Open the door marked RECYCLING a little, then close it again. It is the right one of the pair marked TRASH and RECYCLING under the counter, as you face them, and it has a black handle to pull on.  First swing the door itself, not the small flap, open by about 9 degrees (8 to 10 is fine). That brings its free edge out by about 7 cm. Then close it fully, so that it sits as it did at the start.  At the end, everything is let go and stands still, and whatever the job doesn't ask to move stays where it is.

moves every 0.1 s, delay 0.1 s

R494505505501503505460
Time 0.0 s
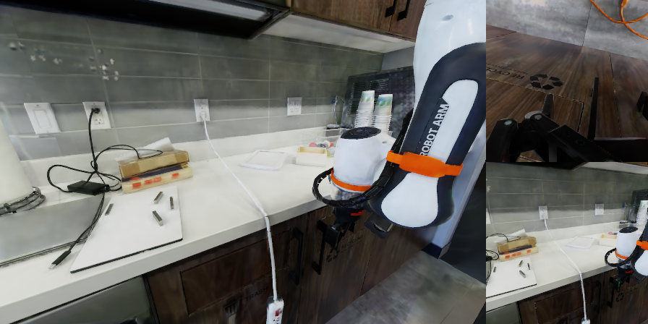C518 R572601357514597519420522445088e589440300

R489511510503505510460
R485514518504508516460
R485516524504510518469
R486513528504511518478
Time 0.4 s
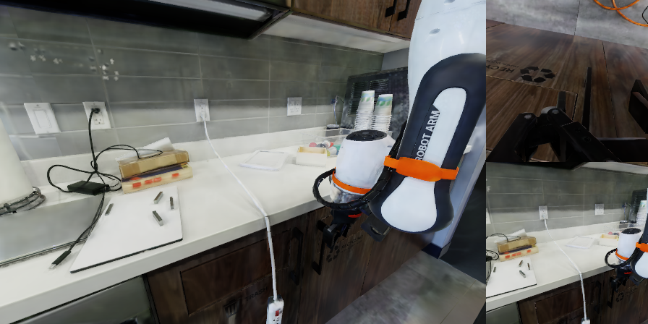C518 R568603359505598521416515448061e589441305

R485510530504511517488
R485506525503508513500
R485505520502505510500
R487503513501503506500
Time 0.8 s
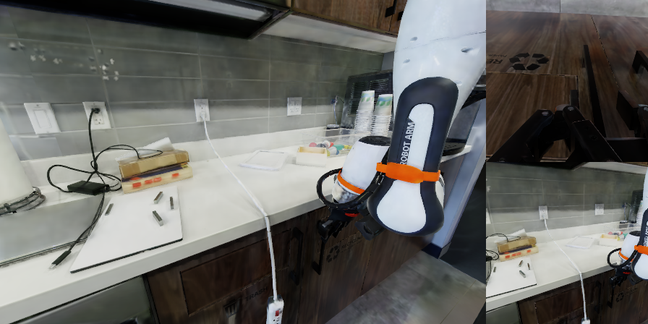C518 R565605367492596525410504456044e591445317

R490502508500502504500
R492502505
R494501503
R495502503
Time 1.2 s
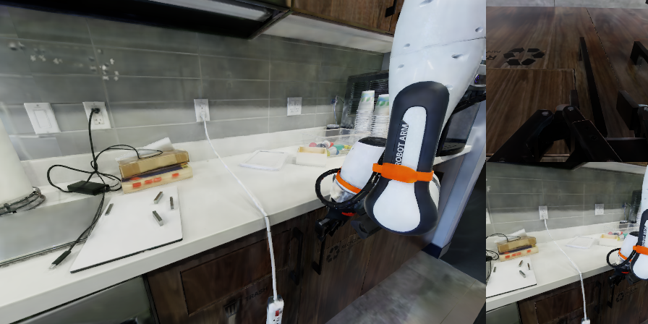C518 R564605368490596526409502458044e592446320

R496502504
R497502504
R498501503
R499501502
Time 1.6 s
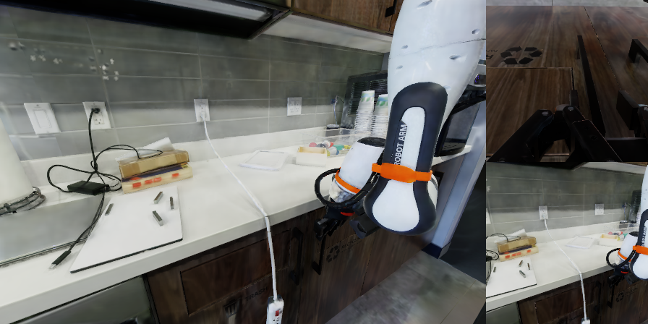C518 R563606369489596526409500458044e592447321

hold
hold
hold
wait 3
R500499499500500500460
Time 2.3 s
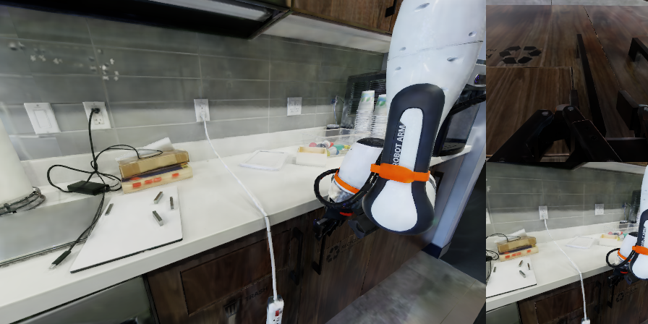C518 R562606369488596526409500458044e592447322

R500499499500500500460
R500499499500500500460
R500499499500500500468
R500499499500500500478
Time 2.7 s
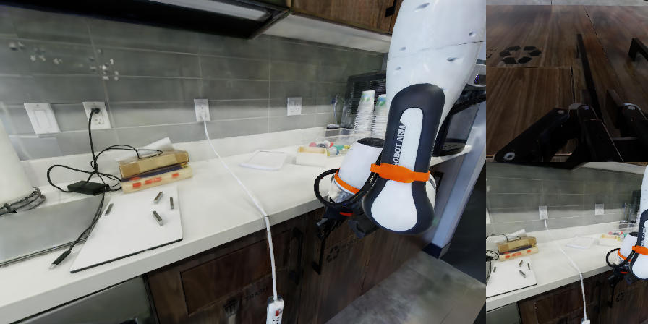C518 R562606369488596526409500458022e592447322

R497499498500499500488
R496499497500499500490
R496499497500499500490
R496499497500499500490
R496499497
R496499497
R496499497
R496499497
R500499490500497500490
R504499484500495500490
R509499476500492500490
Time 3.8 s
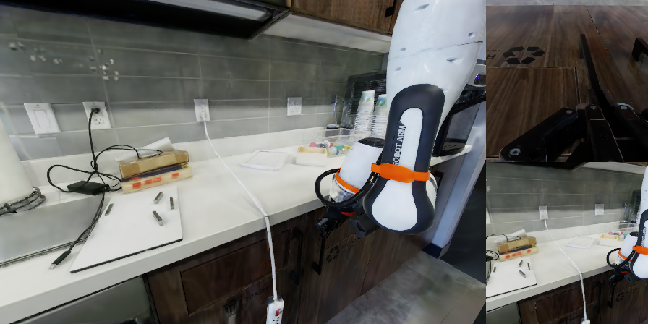C518 R564606370489596526409500459011e592447322

R512499472500491500490
R513499471499491500490
R510499476499493500490
R509499479499493500490
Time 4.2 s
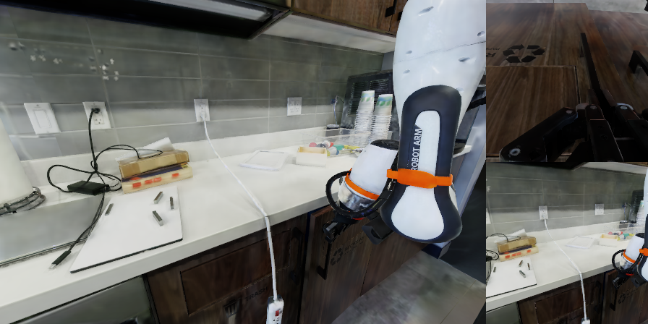C518 R566606365487596526411501454011e592447322

R507499481499494500490
R507499482498495500490
R506499483498495500490
R506499484498495500490
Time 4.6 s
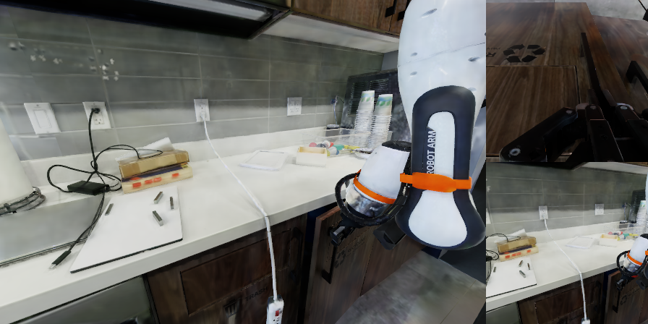C518 R569606361486596526414501450011e592447322

R506499484498495500490
R506499484498495500490
R505499486498496500490
R503499488498496500490
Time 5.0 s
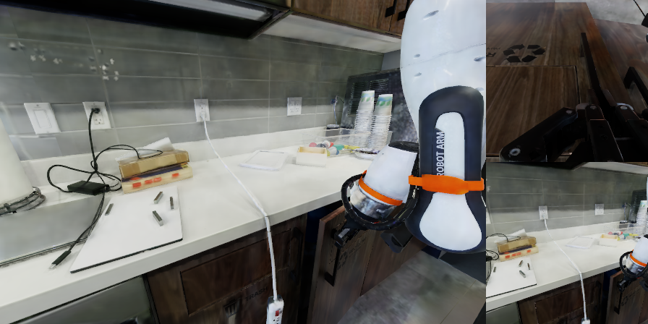C518 R571606359485596526415501447011e593447322

R501499490498497500490
R500499491498497500490
R500499492
R500499492
R500499492
R500499492
R500499492
R500499492
R500499492
R500499492
R500499492
R500499492
R501499490498497500490
R502499489498497500490
R502499489498497500490
R502499490498497500490
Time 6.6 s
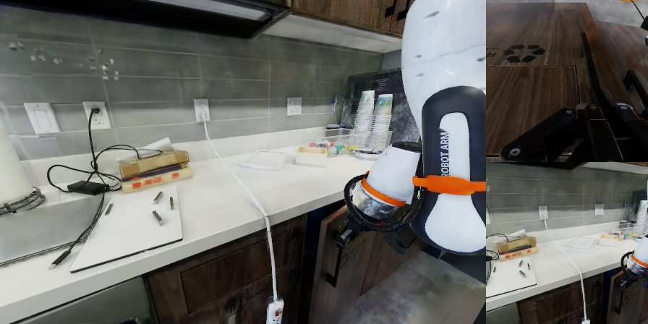C518 R572606358485596525416501446011e593447322

R501499490498497500490
R501499491498497500490
R501499491498498500490
R500499491
R500499491
R500499491
R500499491
R500499491
R500499491
R500499491
R500499491
R501499490498497500490
R503499489498497500490
R503499489498497500490
R502499489498497500490
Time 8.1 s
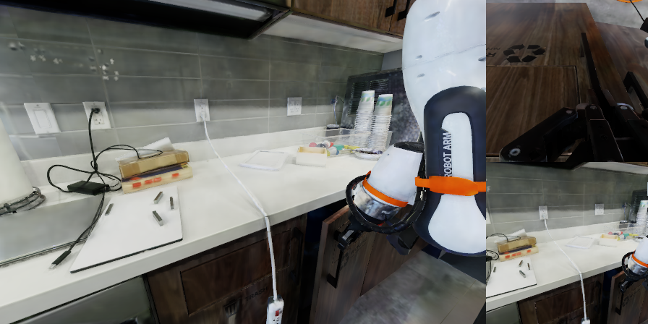C518 R572606357485596525416501446011e593447322

R501499490498497500490
R501499491498497500490
R500499491
R500499491
R500499492
R500499492
R500499492
R500499492
R500499492
R500499492
R500499492
R493499500498501500490
R487499509498504500490
R481499517498506500490
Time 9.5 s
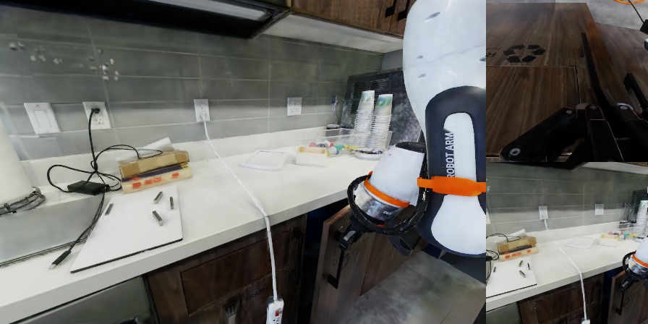C518 R572606357485596525416501445011e593447322

R477499522498508500490
R478499523499508500490
R481499518499507500490
R484499514499506500490
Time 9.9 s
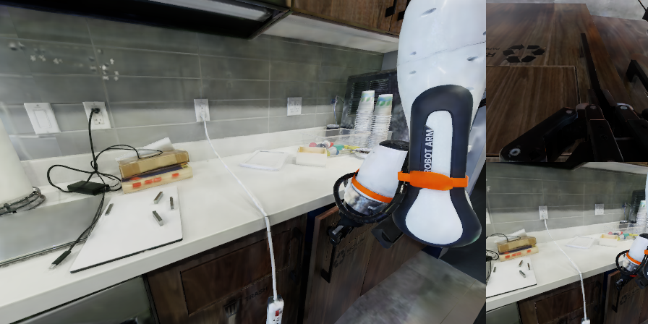C518 R569606362486596526413501450011e593447322

R486499512499505500490
R487499511499505500490
R487499511499505500490
R488499509500504500490
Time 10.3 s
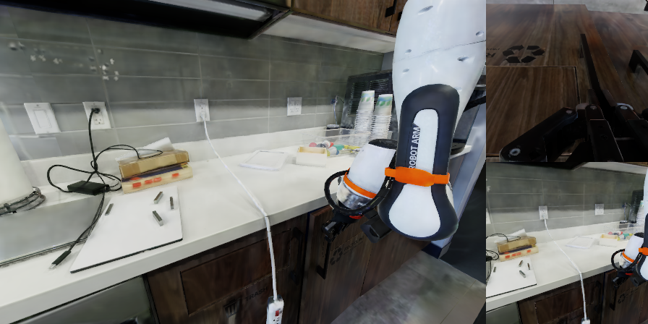C518 R566606366487596526411501454011e593447322

R488499509500504500490
R488499509500504500490
R489499508500504500490
R490499507500504500490
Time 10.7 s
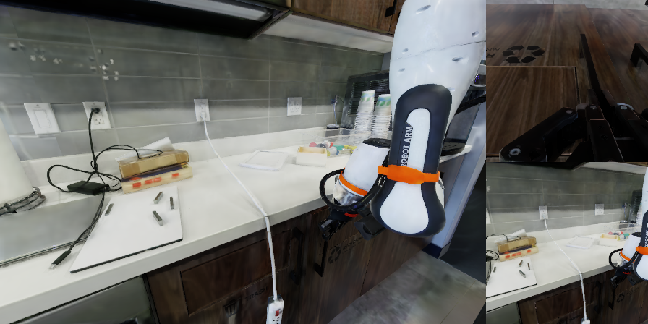C518 R565606368488596526410501456011e593447322

R491499504
R492499503
R493499502
R493499502
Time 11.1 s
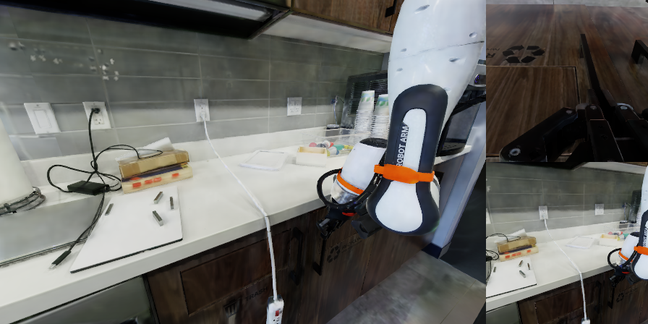C518 R564606369488596526410501457011e592447322

R493499502
R493499502
R493499502
R493499502
R493499502
R493499502
R493499502
R493499502
R492499503
R491499505
R491499505
R491499504
R492499504
R492499503
R492499503
R492499503
R493499503
R493499502
R493499502
R493499502
R493499502
R493499502
R493499502
R493499502500502500540
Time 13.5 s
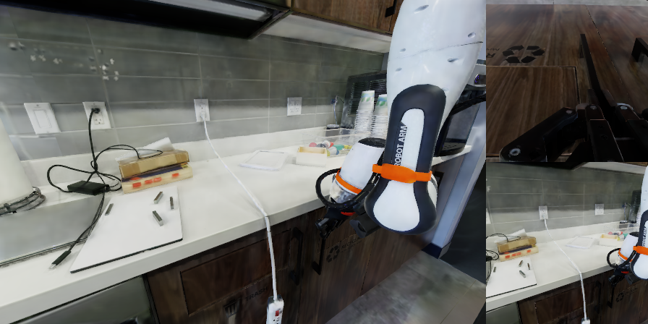C518 R564606370488596526409501458011e592447322

R493499501500502500540
R497498494500502500540
R504497489500502500540
R512496485500503499540
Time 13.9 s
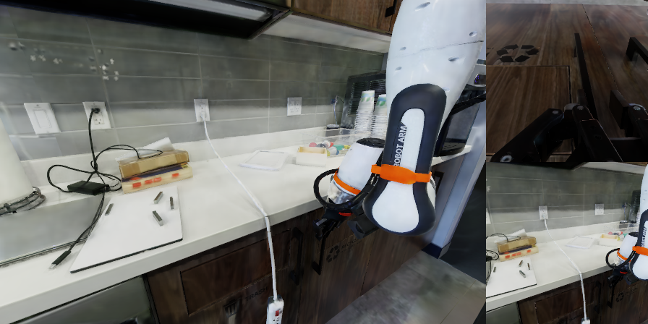C518 R561606369488596526410500457034e591447321

R518495482500503499540
R522494483500503499540
R524493486500503499531
R524492491500503499522
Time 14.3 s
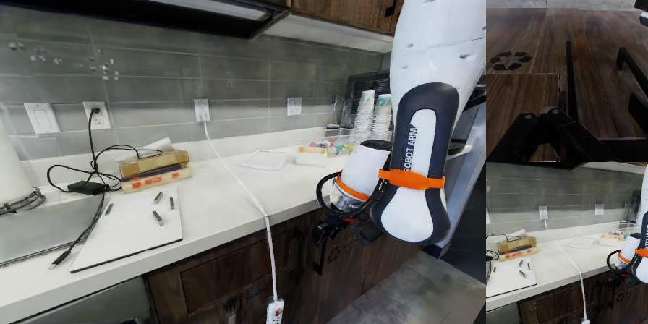C518 R560606363487596525410499457070e590447318

R524492494501503499513
R522492495501503499505
R522492495501503499500
R521493494501503499500
